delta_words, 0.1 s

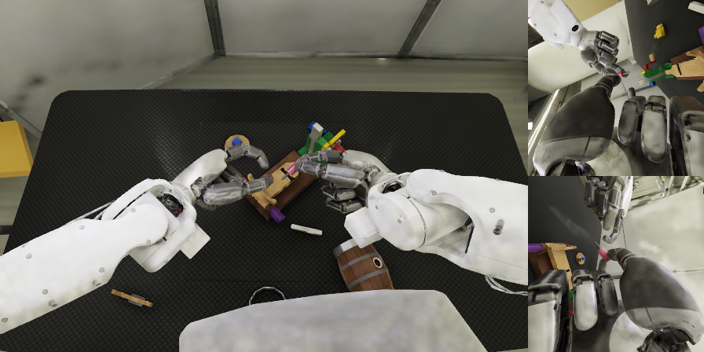R 60 560 285, -95 23 20, -30 -81 -50, 12, tips -36 -87 194, -34 -103 194, -18 -77 99, 1 -78 93, 19 -85 82. L 3 564 270, 94 35 6, -21 42 88, 27, tips -47 80 196, -45 114 197, -21 74 101, -1 77 95, 18 83 84. Camera 786, 0 91 42, 100 0 0

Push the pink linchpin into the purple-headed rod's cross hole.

R left 8 down 5 near 4 tipnear 3 cw 6 tipleft 9 close 12t500500500i500500500 L right 0 tipaway 0 open 3t500500500i500500500l500500500
